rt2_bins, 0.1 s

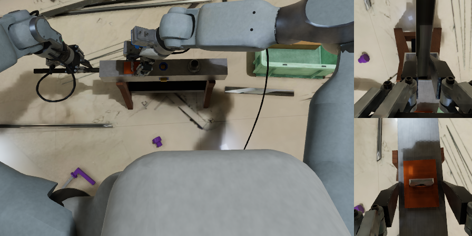R 425 166 295, -1 50 -87, 100 1 -1, 55. L 423 319 279, 0 -26 -97, 100 1 0, 14. Camera 101 26 1196, 16 0 -99, -2 -100 0

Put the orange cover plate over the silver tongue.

0 128 128 130 128 128 128 114 128 128 128 128 128 128 255
